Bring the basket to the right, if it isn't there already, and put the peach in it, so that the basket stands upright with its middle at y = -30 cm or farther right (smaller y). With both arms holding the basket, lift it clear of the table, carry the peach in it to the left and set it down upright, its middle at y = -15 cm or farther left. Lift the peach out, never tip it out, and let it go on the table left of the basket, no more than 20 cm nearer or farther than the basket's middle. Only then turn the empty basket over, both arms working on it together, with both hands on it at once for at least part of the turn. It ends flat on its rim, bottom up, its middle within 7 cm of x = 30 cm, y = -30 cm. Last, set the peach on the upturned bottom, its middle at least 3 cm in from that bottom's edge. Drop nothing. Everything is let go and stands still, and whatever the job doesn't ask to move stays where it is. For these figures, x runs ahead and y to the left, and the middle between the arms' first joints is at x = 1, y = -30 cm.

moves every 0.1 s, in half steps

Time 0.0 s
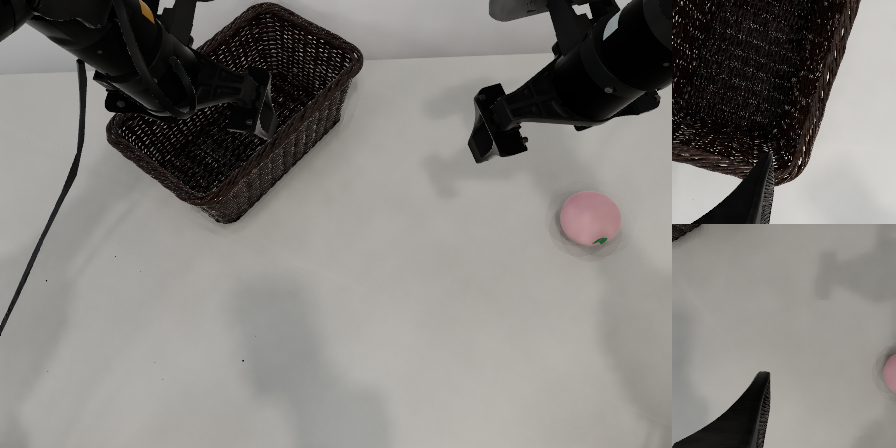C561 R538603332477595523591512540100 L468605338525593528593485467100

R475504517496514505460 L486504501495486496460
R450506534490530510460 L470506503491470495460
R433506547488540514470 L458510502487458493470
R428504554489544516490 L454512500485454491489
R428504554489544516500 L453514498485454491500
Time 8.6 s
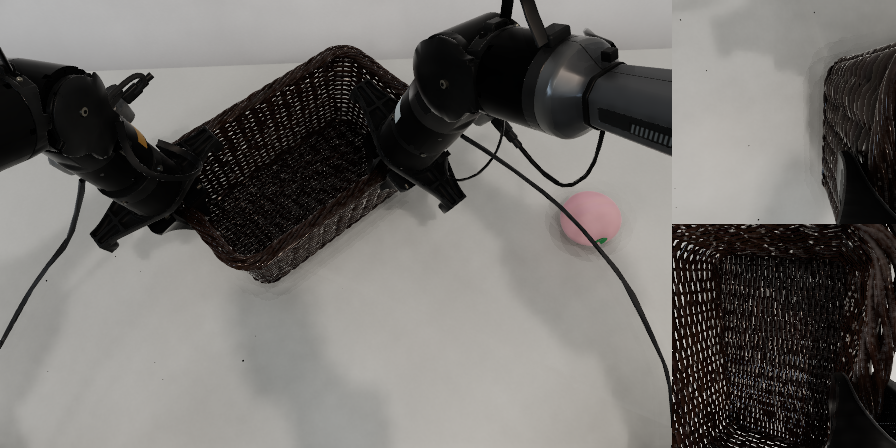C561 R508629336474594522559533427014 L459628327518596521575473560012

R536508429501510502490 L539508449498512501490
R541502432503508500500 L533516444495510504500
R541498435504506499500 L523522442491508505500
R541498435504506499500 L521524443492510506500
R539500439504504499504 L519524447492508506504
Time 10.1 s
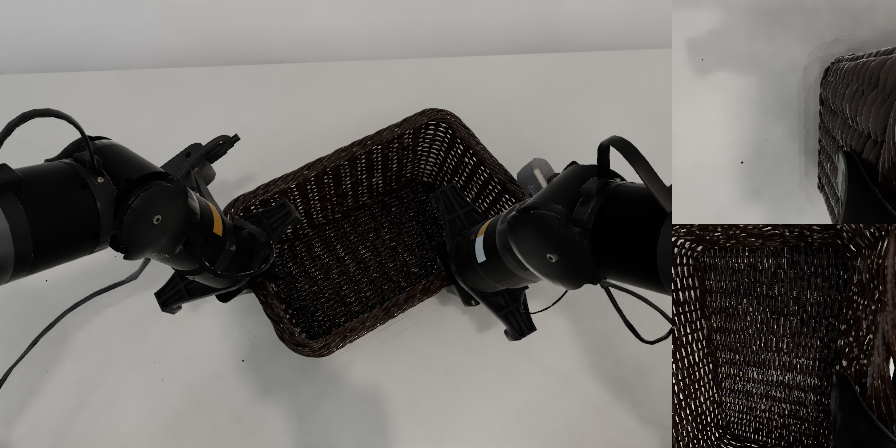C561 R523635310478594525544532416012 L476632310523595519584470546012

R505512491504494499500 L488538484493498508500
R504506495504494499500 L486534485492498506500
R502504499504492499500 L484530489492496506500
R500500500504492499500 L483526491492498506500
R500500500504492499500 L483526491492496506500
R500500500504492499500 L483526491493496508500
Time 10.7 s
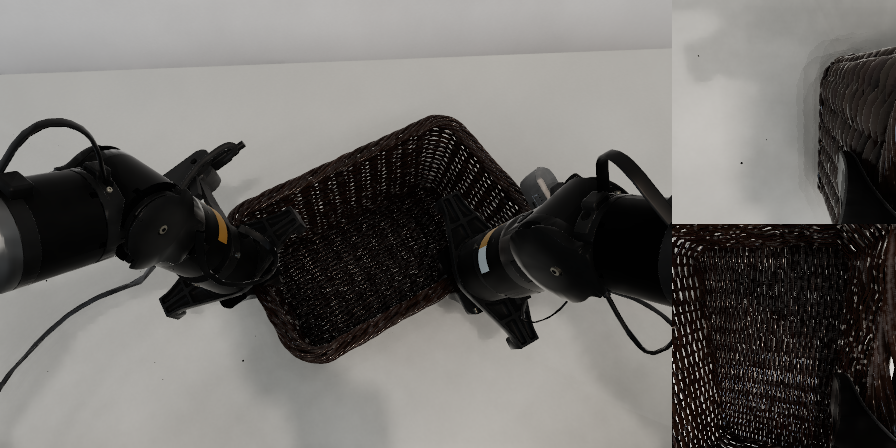C561 R524637309478594525544532416012 L477634309524595519584470545012

R500500500504492499500 L483526491492496506500
R498498501504492499500 L481524492492496506500
R498498501504494499500 L483522491492498506500
R498498501504494499500 L483520491492498506500
L484518489494498505500
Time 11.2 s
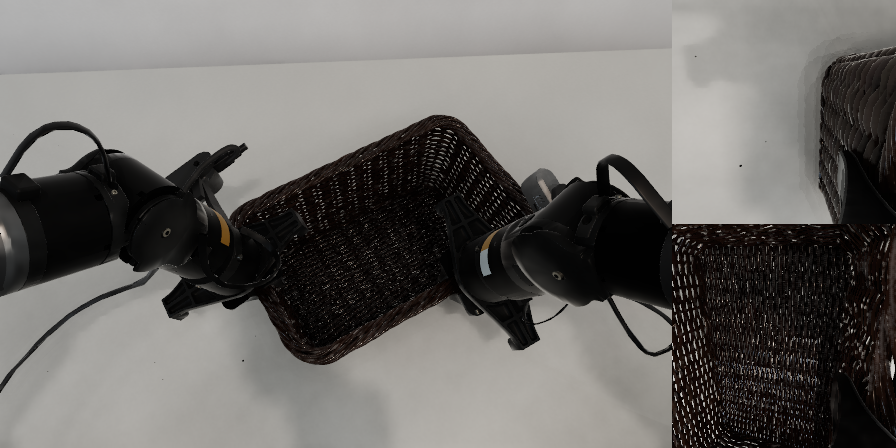C561 R524637309478594526544533417012 L477635310524595519584470545012

L484514489494498505500
R498496501 L485512491494498505500
R498496501 L487508493495498504500
R498496501 L489506496
R498496501 L489504496
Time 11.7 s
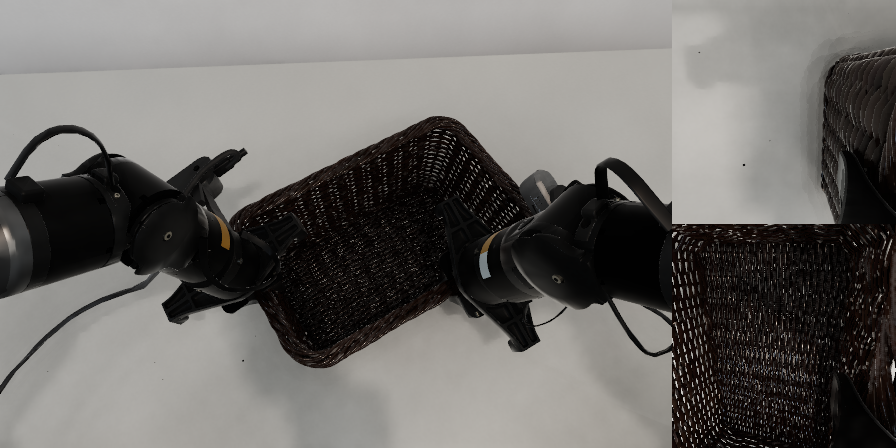C561 R524637309478594526545533417013 L477636309523595519584471546012

R500496503500498500490 L490504497
R500496503 L492502499
R500496503500498500504 L492502499
R500496503 L492502499
R500496503500500500490 L492502499
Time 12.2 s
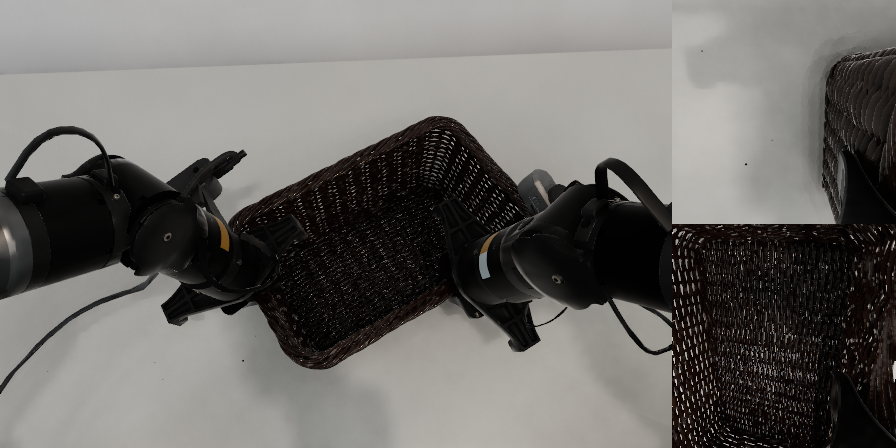C561 R524637309478594526547533418013 L476636309523596518584471546012

L493500501
L493500501
L493500501
L494500499
L494500499
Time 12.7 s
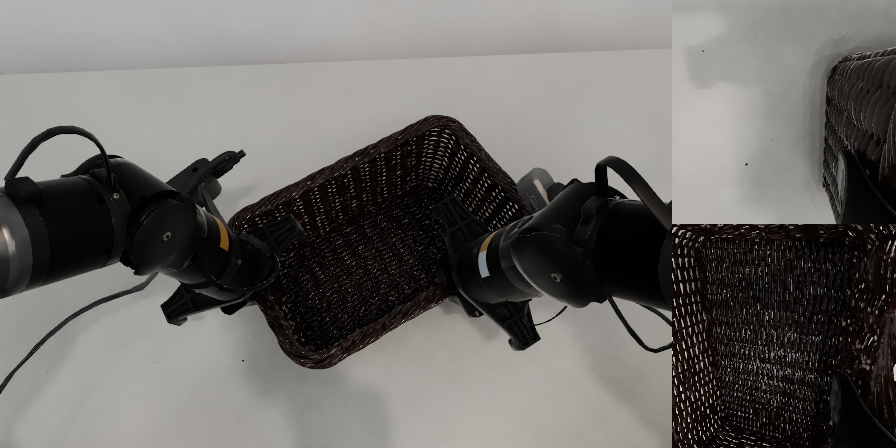C561 R524637309478594525547533418013 L476636309523596518584471546012

L494500499
L494500499
L494500499
L494500499
R500500500500502500504 L494500499
R500500500500502500534 L494500499500498503534
R500500500500502500533 L494500499500498503534
R505512496496502498521 L506492501503506500522
R512524486492502493500 L517484509508510497500
